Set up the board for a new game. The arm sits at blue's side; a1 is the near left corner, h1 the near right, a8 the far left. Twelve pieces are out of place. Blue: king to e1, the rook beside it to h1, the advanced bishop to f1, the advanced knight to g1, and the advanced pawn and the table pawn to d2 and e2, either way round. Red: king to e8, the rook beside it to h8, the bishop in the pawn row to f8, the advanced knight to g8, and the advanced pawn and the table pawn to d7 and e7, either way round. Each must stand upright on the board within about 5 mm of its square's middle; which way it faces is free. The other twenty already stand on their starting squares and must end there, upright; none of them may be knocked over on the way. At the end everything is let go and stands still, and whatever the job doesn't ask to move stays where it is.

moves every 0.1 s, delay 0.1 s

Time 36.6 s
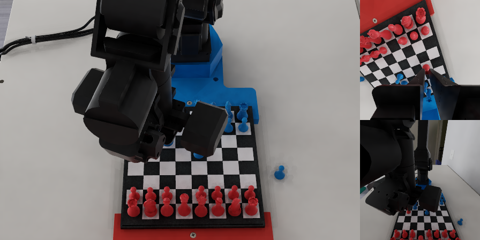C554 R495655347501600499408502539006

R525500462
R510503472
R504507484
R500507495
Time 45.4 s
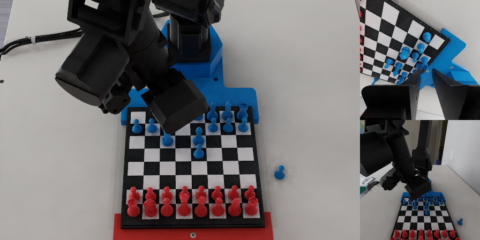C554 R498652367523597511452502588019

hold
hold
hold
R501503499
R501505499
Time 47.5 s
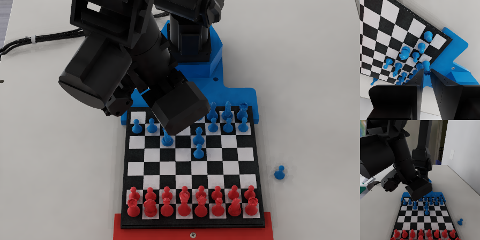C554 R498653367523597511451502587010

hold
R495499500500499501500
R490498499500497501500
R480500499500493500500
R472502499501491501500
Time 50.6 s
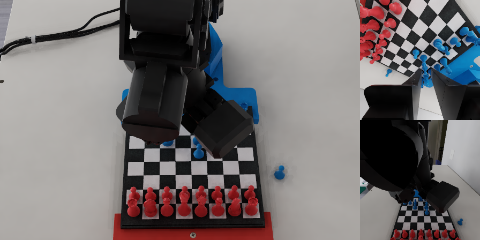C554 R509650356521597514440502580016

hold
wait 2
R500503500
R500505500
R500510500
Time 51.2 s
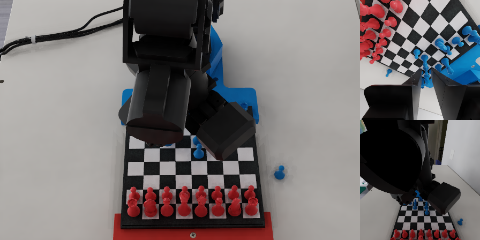C554 R509651356521597514440502580016

R500512499501501499500
R500510500
R500506500
R500503500499500500492
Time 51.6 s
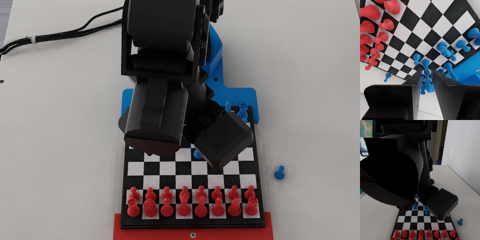C554 R509655356522597514441502580016

R500501500500500500492
hold
hold
hold
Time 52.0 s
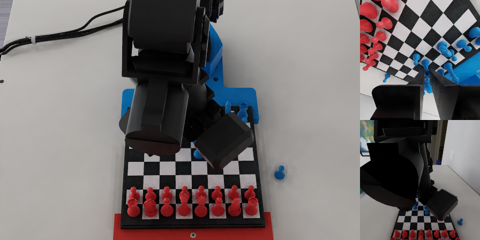C554 R509655356522596514441502580007

R500496500
R500492500
R500487499
R500483501
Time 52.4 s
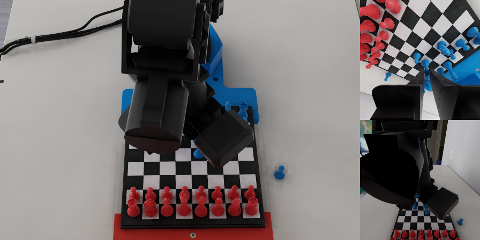C554 R509653356522596514441502580007

R500484500
R500486501
R500492500
R500497500
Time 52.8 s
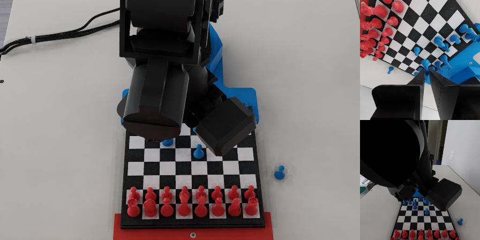C554 R509648356522596514441502580007

hold
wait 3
R496496504
R491491508
R482490518
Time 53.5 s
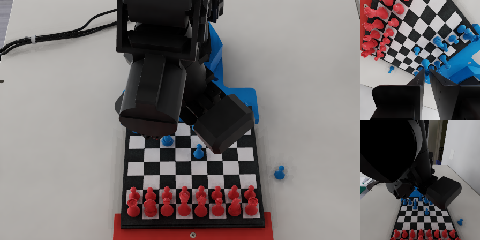C554 R508646357523596514441502581007

R474491525500500501500
R476499523
R482505517
R491515509
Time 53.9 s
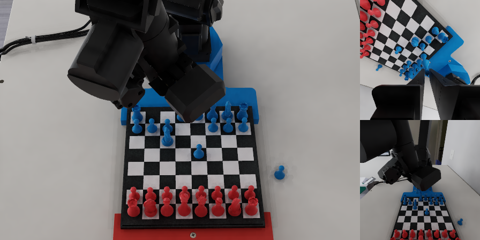C554 R500644365522596514441502580007

R496521503
R499524500
R499523499
R500516500
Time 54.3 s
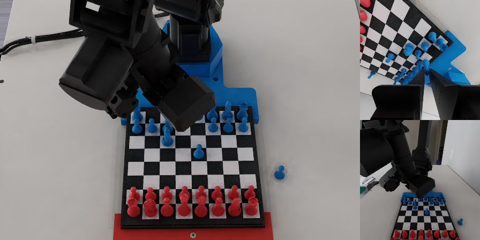C554 R498652366523596514440503580007

R500510500
R501504501500500501508
R500502500500500501508
R500500500500500500504
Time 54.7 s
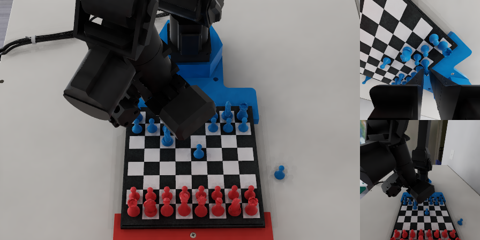C554 R498656366522597514440502580013

hold
hold
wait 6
R500495499500499500500
R500490499499498501500
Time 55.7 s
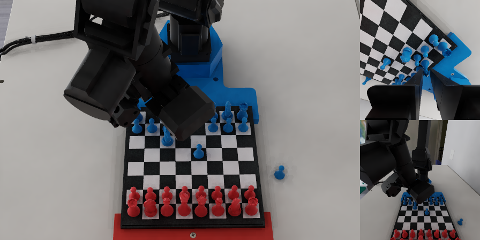C554 R498655366522597514441502580012

R500486497498491501500
R500485495498483501500
R500491492497473501500
R499497490497468502500
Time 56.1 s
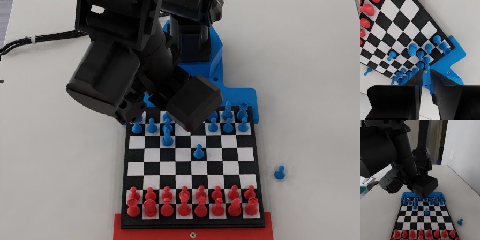C554 R498650365519597515428503569012

R499500489497465503500
R499500489496465503500
R500500489496465502500
R499499489496464502500
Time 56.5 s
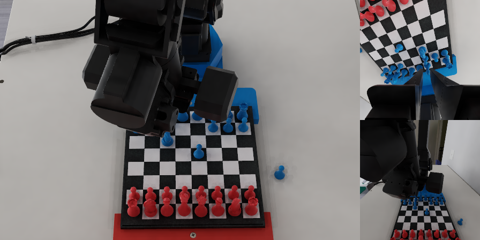C554 R498650361509598516404504528012

R499500489496467502500
R499502490497469502500
R500504493498478502500
R500504495498486501500
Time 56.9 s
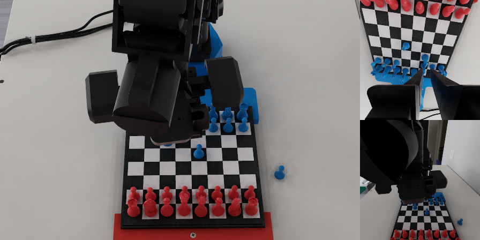C554 R497651357500599513401502484012

R500503498499494500500
hold
hold
hold
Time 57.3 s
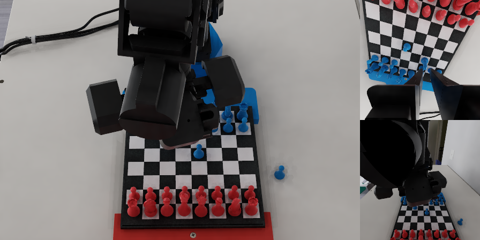C554 R497652356498599512403501475012

hold
R500503500497496499500
R500506500493492498500
R500510499491490498500
R501513499491491497500
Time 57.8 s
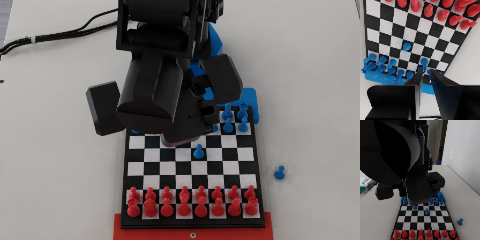C554 R497653356499600506405501469012

R500510499495495498500
R500506500
R500502499500499500495
R501502501501500500495
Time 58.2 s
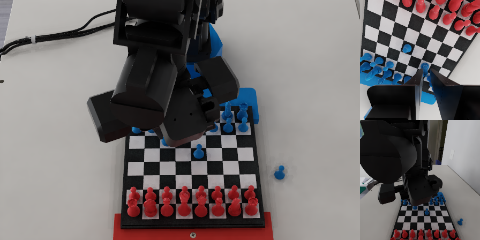C554 R497657356501600500407501463010

hold
hold
hold
hold
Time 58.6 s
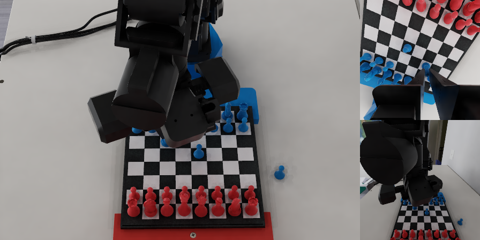C554 R497657356501600500407501463006

R500497500
R500494501
R500489500
R500486500
R500486500
R500488500
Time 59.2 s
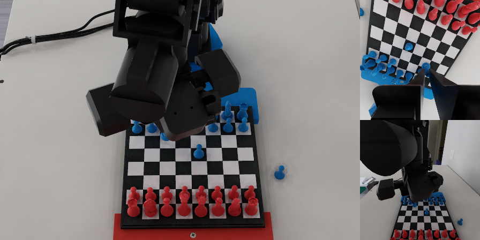C554 R497653356501600501407501463006

R500494500
R500498499
hold
hold
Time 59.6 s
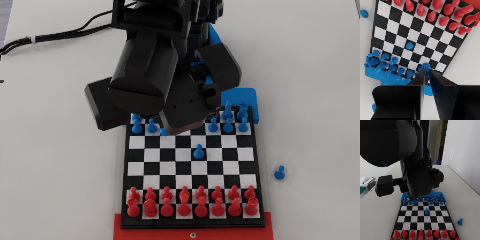C554 R497651356501600500407501463006

R499498501500504500500
R498496503500509500500
R497496506500520499500
R496497508500529499500
R495499510500536499500
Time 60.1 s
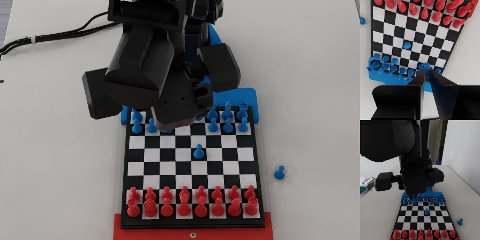C554 R496649357501600500402501481006

R496500512500538499500
R495500512500539499500
R495500511500539499500
R495501511500539499500
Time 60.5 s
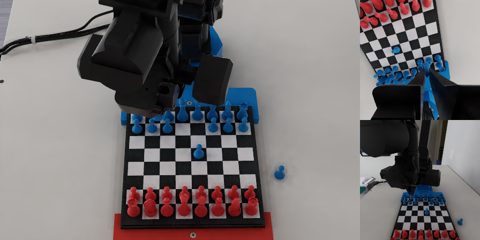C554 R494649362501600500406501533006

R496502511500539499500
R496507509500533499500
R497512507500526499500
R498516504500514499500
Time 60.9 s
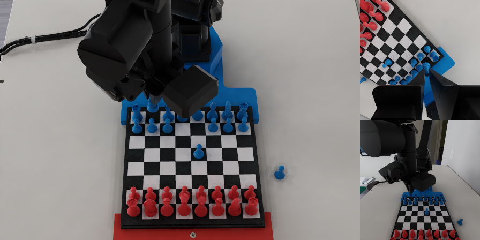C554 R493651366501600499433501574006

R499517501499506500500
R500513500
R500508500
R500503499500500500508
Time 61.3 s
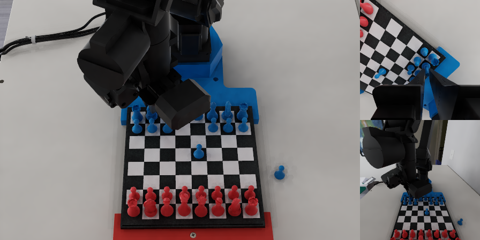C554 R492656366501600498440502580006

R501501501501500499508
R500500500500501499505
hold
hold
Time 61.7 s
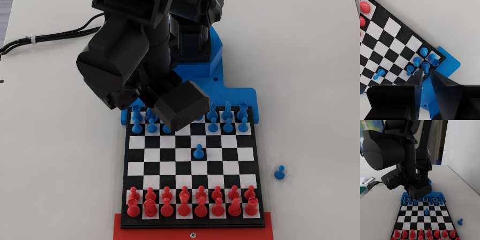C554 R492657366501600499441502580013

hold
hold
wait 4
R500493500
R500486501
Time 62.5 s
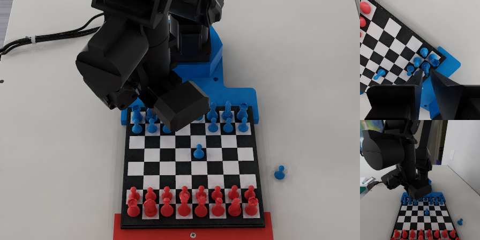C554 R492657366501600498441502580013

R504480497501495500500
R508478492501490499500
R519484481503479498500
R527492475505470497500
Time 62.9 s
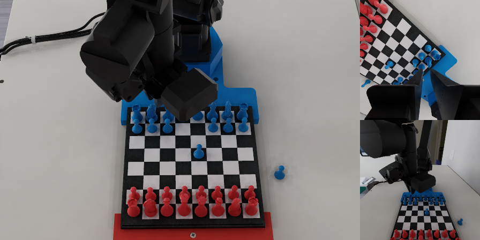C554 R495650364503600501433501574013

R532501471506465497500
R531507470505465497500
R523509477504474498500
R514509486502484499500
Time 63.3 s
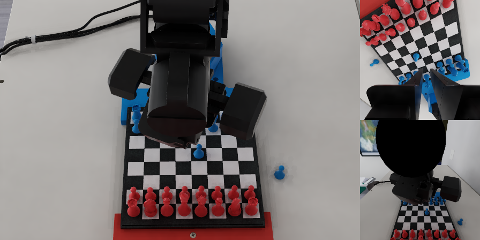C554 R506650353505599510407501537013

R506505494501493499500
R502502497
hold
hold
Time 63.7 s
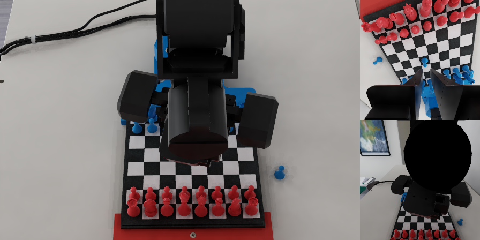C554 R508652351505599512404502527013

hold
R500503499500496501500
R500506499500492501500
R500510500500491501500
R500512500500491500500
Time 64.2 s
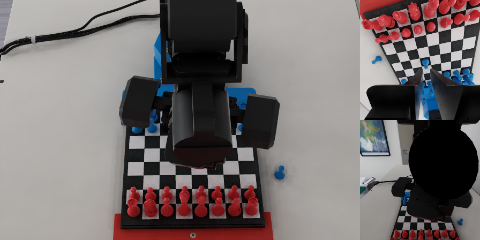C554 R508654350504599512402502521013

R499510501500494500500
R499506501
R500503500500500500494
R500502500501501500494
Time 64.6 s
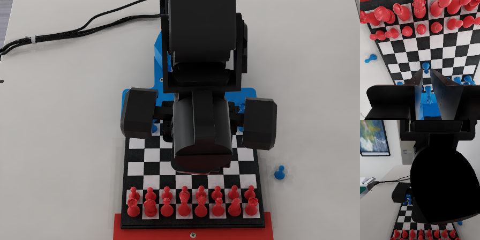C554 R508657350504599512401502514010

hold
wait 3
R500498501
R500495501
R500492501
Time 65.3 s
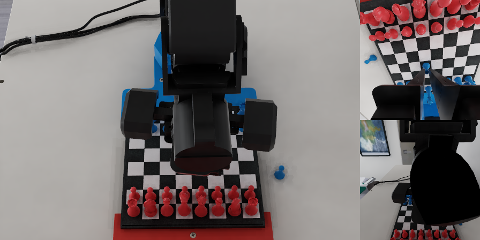C554 R508657350504599513401502514006

R500491500
R500495500
hold
hold
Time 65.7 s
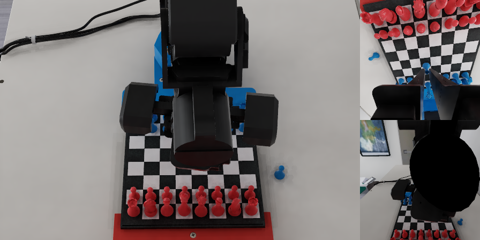C554 R508654351504599513401502514006

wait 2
R500499506
R500498510
R500500520
R500503526
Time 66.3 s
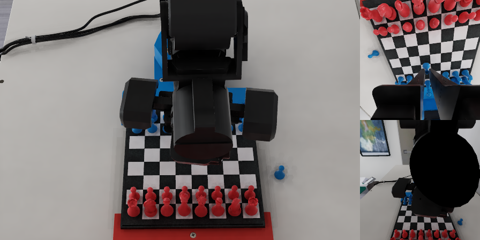C554 R508654353504599512401502515006

R500507523
R500510515
R500508507
R500505502
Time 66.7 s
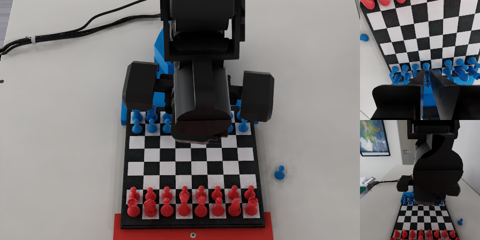C554 R508656361504599513401502515006

R500502499499500501506
R499501500500500501506
hold
hold
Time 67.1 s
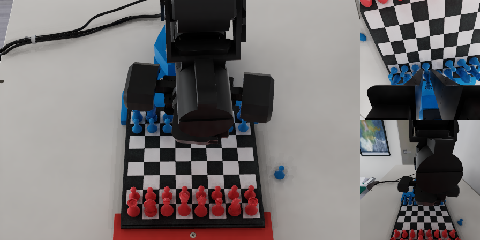C554 R508657361503599513401501515012

hold
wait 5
R501494499
R502488499
R511483494499499500500
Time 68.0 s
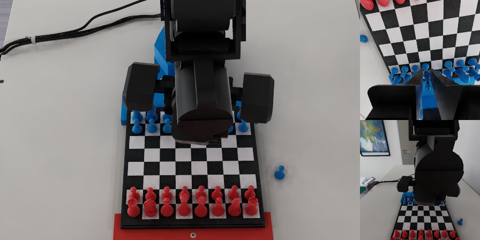C554 R508656361503599512401501515012

R520481490500497499500
R536489481500495499509
R548498475500494499509
R552510473500493499500
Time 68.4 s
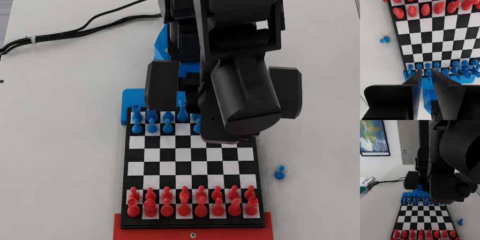C554 R518651355502599513400501509019

R549517472500494499500
R535518481501495500500
R523514488500497500500
R510508494
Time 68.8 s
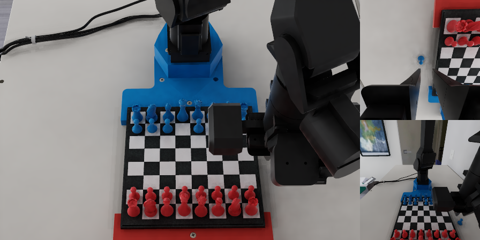C554 R534657345502599513400501502019

R504503498
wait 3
R500502500
R500504500
R500508500
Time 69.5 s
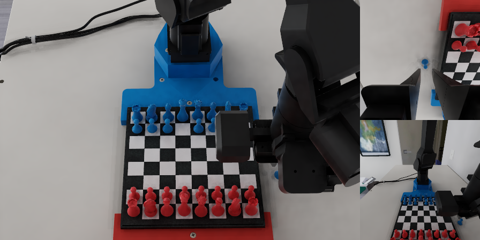C554 R536658345501599513400501501019

R500510500
R499508500
R499505501
R500503501501500500488
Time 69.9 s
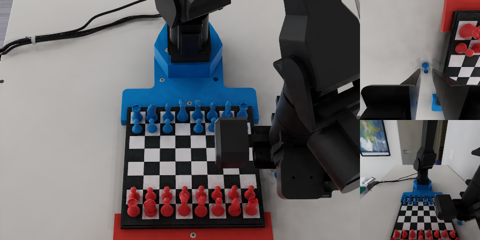C554 R536661344501599513400501501019

R500501501500500500488
hold
hold
hold
